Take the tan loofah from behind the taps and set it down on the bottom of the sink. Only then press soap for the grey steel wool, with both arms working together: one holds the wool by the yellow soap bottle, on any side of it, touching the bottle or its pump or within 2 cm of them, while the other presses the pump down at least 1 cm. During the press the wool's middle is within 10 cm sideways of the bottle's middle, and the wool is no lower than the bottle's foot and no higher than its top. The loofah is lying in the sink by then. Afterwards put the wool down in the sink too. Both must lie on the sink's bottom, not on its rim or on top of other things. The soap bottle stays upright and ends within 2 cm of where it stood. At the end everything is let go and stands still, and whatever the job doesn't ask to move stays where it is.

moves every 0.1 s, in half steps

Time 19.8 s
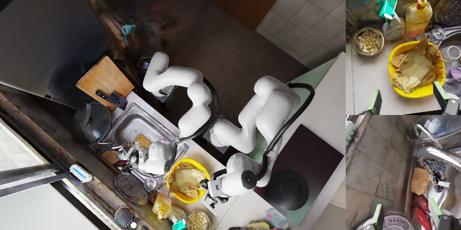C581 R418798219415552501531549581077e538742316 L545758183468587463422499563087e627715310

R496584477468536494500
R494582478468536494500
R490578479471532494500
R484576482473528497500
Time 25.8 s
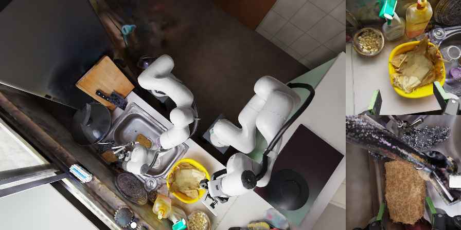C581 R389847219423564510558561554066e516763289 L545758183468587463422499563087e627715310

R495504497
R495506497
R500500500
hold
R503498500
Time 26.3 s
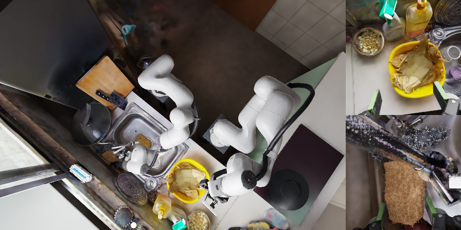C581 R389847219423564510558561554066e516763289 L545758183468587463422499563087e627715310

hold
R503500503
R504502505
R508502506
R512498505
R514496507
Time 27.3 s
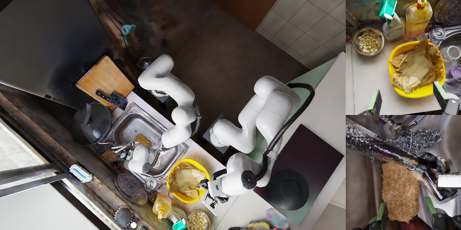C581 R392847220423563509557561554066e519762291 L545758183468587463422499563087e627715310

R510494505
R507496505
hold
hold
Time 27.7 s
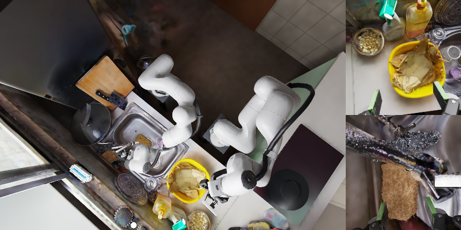C581 R392846221423563510557561554066e519762291 L545758183468587463422499563087e627715310

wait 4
R496496498
R490490498
R485488498500500500507
R482490497500500500507
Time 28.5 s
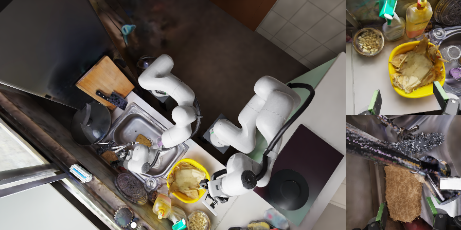C581 R391844221423564510558561554071e519761291 L545758183468587463422499563087e627715310

R486494496500500500505
R489496496
R489496496
R492498497
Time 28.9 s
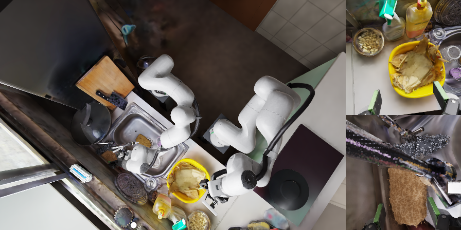C581 R389844221423564510558561554073e517761290 L545758183468587463422499563087e627715310

R495500494
R498502494
R496502495
R495502497
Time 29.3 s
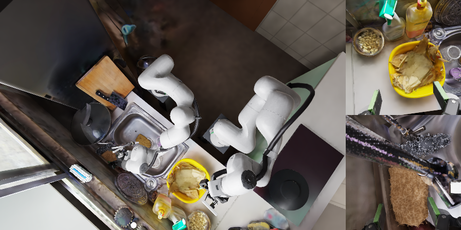C581 R388844220424564510558561554073e517761290 L545758183468587463422499563087e627715310

R495502494
R498502494
R496502495
R496502495
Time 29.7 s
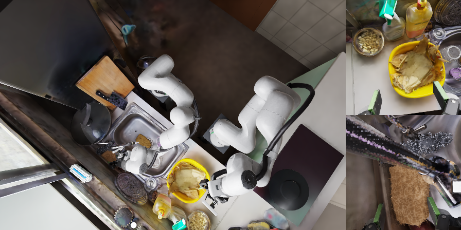C581 R388844220424564510558561554073e516761290 L545758183468587463422499563087e627715310

R493502495
R495502494
R495502494
R496502495
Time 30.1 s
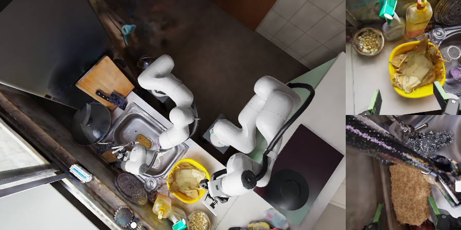C581 R387844219424564510558561554073e515761289 L545758183468587463422499563087e627715310

R496502495
R493502495
R495502494
R495502494
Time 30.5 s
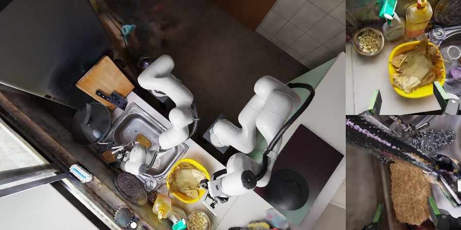C581 R387844219424564510558561554073e515761289 L545758183468587463422499563087e627715310

R496502495
R495502497
R493502495
R495502494
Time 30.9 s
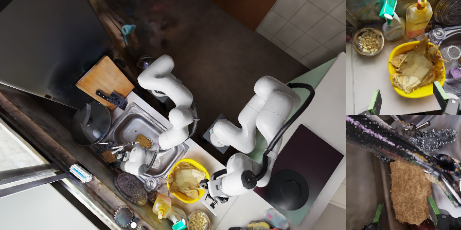C581 R386844218424564510558561554073e514761288 L545758183468587463422499563087e627715310

R496502495e492496497
Re495494497
hold
hold
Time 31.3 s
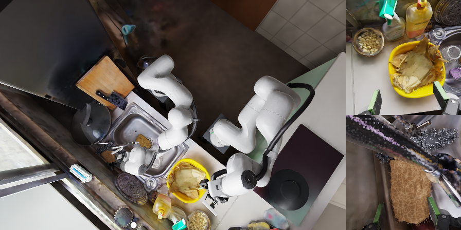C581 R386845218423564510558561554073e514761288 L545758183468587463422499563087e627715310

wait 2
R499500498498500501500
R499500498498502504500
R497500500497502505500
R499500498497502505500
R499498498495504504500
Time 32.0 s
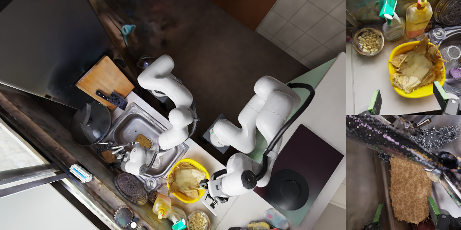C581 R386845218422562509557564552073e514763288 L545758183468587463422499563087e627715310

R497498500495504504500
R497498500495504504500
R499500498494502505500
R499498498495502507500
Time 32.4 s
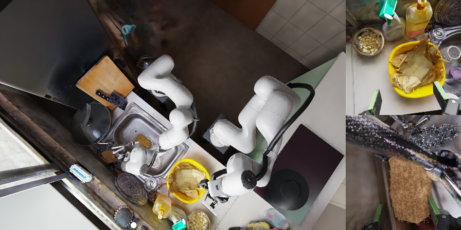C581 R385845217420560509556567549073e515765288 L545758183468587463422499563087e627715310

R499498498495502507500e500502500
R497498500495504504500e499496498
R497498500495504504500
hold
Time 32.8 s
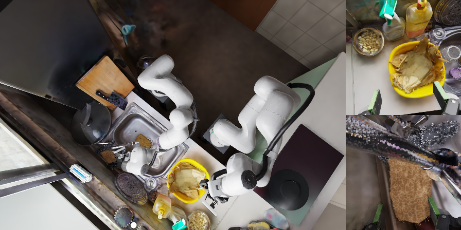C581 R385845217419558509555570546073e515766289 L545758183468587463422499563087e627715310

hold
hold
hold
hold
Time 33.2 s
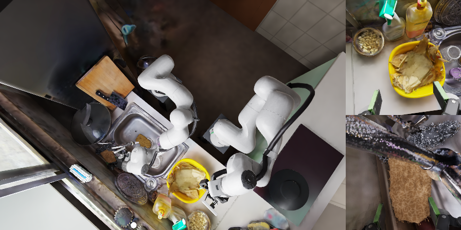C581 R385845217418557509554571545073e515767289 L545758183468587463422499563087e627715310

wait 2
R499500498
R497500497
R497500497
R496500495
R496500495e490488495
R498500494e490486495
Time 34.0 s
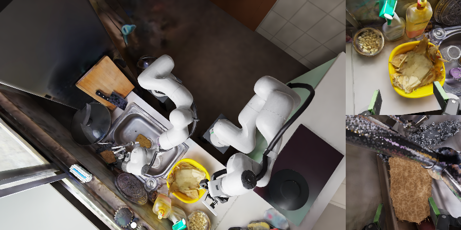C581 R384845217418557510554571545073e515766288 L545758183468587463422499563087e627715310

R498500494499498498494
R496500493499498498494
R495500494
R491496489
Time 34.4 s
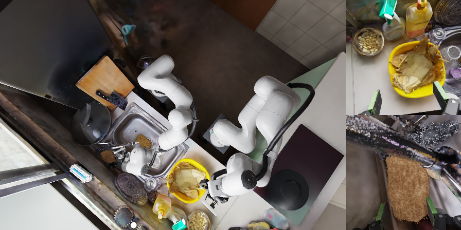C581 R384845217419558510555570545067e514765288 L545758183468587463422499563087e627715310

R492496491
R495496491
hold
hold
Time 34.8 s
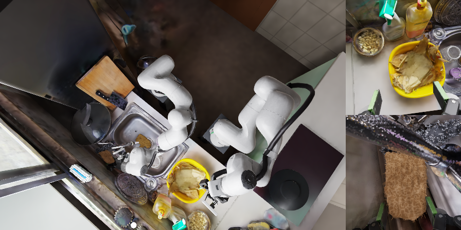C581 R384844216419557509554571545067e513765288 L545758183468587463422499563087e627715310

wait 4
R498498501495502504500
R500496503489502509500
R503496503486502512500
R504496505487502509500
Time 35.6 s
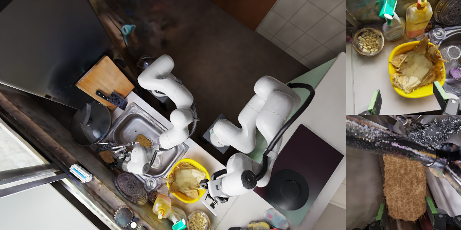C581 R384844216415553506551577539067e516768289 L545758183468587463422499563087e627715310

R503498503493500504493
R498498501498500501493
R498502501500500500484
R500502500500500500489
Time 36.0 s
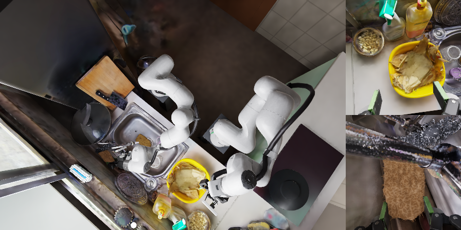C581 R384844216415552505550578538060e517770290 L545758183468587463422499563087e627715310

R502502499500500500489
R502500499500500500495
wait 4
R500496500
R503492500
R506482498
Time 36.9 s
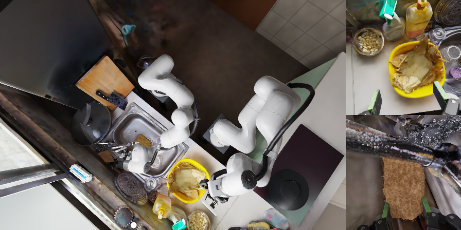C581 R384843216415552505550578538053e517769290 L545758183468587463422499563087e627715310

R510474496
R516466494500496497490
R519464489500492497490
R528462481500486497490
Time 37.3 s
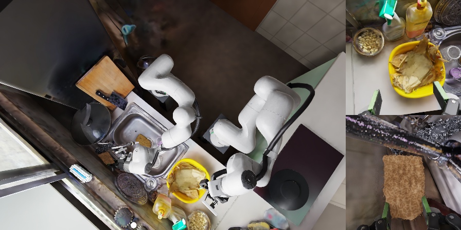C581 R388836213415553501549578540053e519764291 L545758183468587463422499563087e627715310

R533462477503484497490
R548462479511486491490
R555460481516490488490
R546468486514494488490
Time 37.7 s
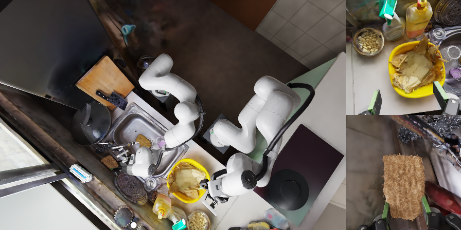C581 R398828208419558498550571550053e522755294 L545758183468587463422499563087e627715310

R530480492510496494490
R507498499
hold
hold
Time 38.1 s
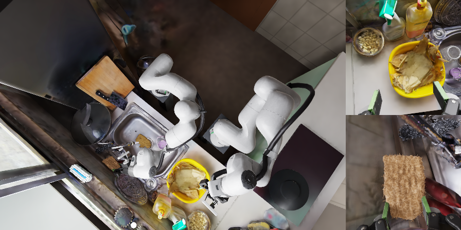C581 R401827207420560499550569553053e523751296 L545758183468587463422499563087e627715310

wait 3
R518502505506498498490
R536504508512494495490
R581506523526490490490
R610508534538484486490
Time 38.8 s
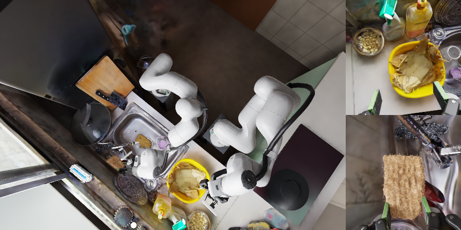C581 R412829210423563502549557566053e525747299 L545758183468587463422499563087e627715310

R629510539542482484490
R624510538544482483490
R618514538545484485490
R621514535544482483490e518478532
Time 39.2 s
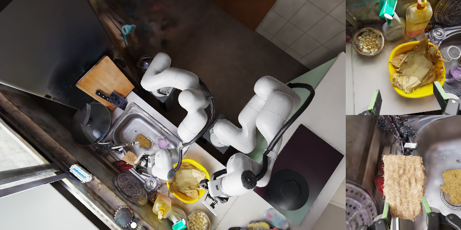C581 R439831218430570514543526587053e530738308 L545758183468587463422499563087e627715310

R621512538542482484490e519484531
R619514542539484484490
R600512556528490484490
R580504568518496481490
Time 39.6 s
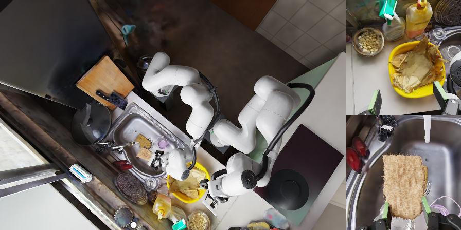C581 R462834228436573525535498594053e533732316 L545758183468587463422499563087e627715310

R556504595501504480490
R548506610490510479490e514438592
R519508619482508479490e508432607
R502508618479506479490
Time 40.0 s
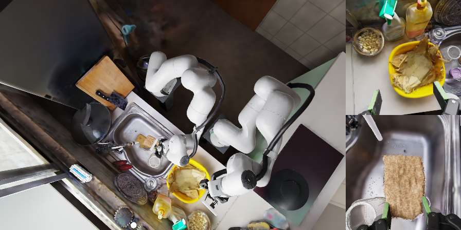C581 R470835250449583523540500591053e533719332 L545758183468587463422499563087e627715310

R477516605483494478490
R463522588486484478490
R438532562490472479490
R424538553496460480490
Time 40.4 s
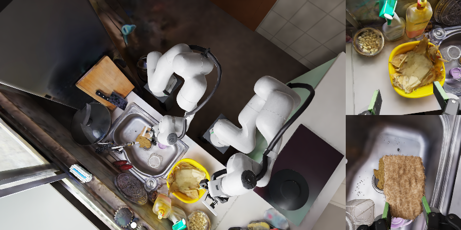C581 R461840266460591509525502597053e522705342 L545758183468587463422499563087e627715310

R415544539499454480490
R413546534500452482490
R419550526501452486490e378472412
R423552522502450487490
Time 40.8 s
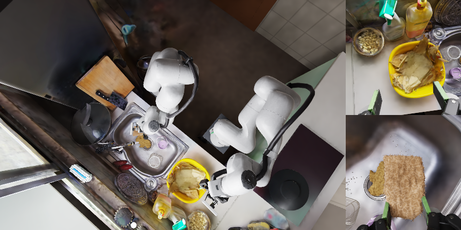C581 R443849273469595498491500600053e501698329 L545758183468587463422499563087e627715310

R431558515505448490490
R428564515505440490490e357520409
R424574513506432492490e347536403
R420584511508424491490e341552400
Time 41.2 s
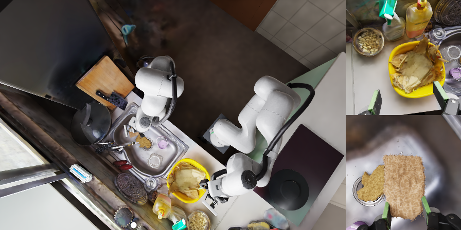C581 R434856275472596494468496595053e486699317 L545758183468587463422499563087e627715310

R420596509508424491490e344572397
R426602506508426491490e351586402
R439614500506444492490e373604403
R452616494502466493490e407616409
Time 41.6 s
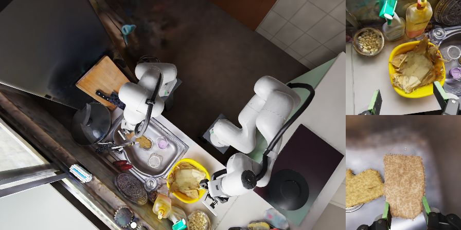C581 R419876277480597490431494572053e463714300 L545758183468587463422499563087e627715310

R477592486500490497490
R498556483
R505536490
R498538501
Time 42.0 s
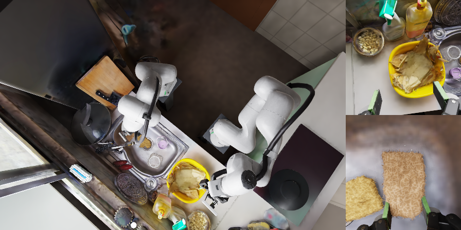C581 R417888275481598489429494570052e458728290 L545758183468587463422499563087e627715310

R496528501
R497516500e510526484
R500506500e515514490
hold
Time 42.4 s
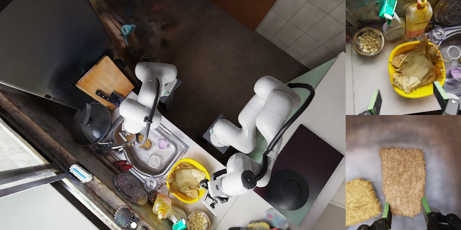C581 R417891275481598489429494571052e459733287 L545758183468587463422499563087e627715310

hold
hold
hold
R500500500500500500514
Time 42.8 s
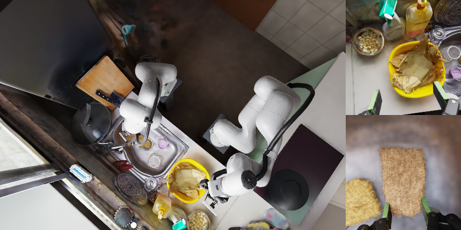C581 R417891275481598489430494571052e459733287 L545758183468587463422499563087e627715310

R500500500500500500513
R500500500500500500513 L484508503500496500500
L470516508503494500500
R503482503 L432536514506488500489
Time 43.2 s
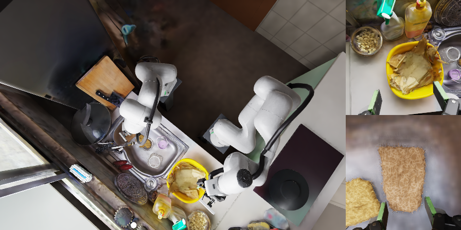C581 R417891275481598489430494571065e460732288 L541760184470588463420498560086e625713308

R507466505 L407546518508482501489
R516428512497500500500e525432534 L388556521508478501482
R523406517e533406556 L388556521508476501491
R534386526 L389554522508478501483
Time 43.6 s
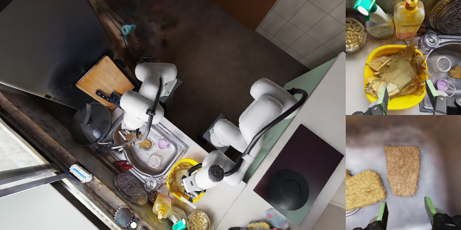C581 R419879276481597487429495571065e463722293 L522771188474590464412494548066e617703301

R539380532 L388554523508478501491
R537374534500500500500 L391554524508478503485
R535374534499502498500 L393554524507480502492
R514410519498500501500 L400552537504484505488
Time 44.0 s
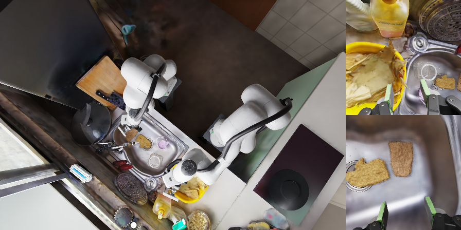C581 R426852281481597486430496571065e469695323 L496784196478592467406489532049e599693289

R505444509e518460591 L443526523500492503494
R501462504e509478562 L490504506498498501495
R509472508 L512492492
R516482515500500494500
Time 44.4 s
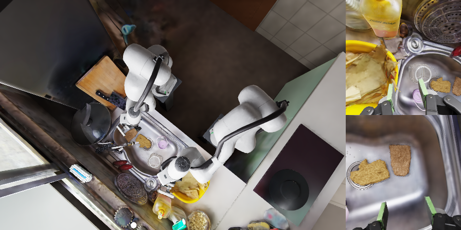C581 R425845282479597486429495571065e472690336 L492786197478591466405488530044e595691287

R515492514e475490538 L497504503
R514500509e479496521
R504502505
hold
